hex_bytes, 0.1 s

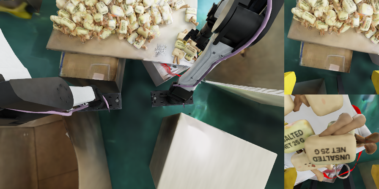R 317 639 372, -1 100 -2, 77 0 -64, 94. L -260 297 328, -5 89 45, 100 1 9, 94. Camera 736, 3 99 15, 100 -3 0

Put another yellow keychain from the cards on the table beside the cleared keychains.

80180485C8078077FD00F800800800800800800000
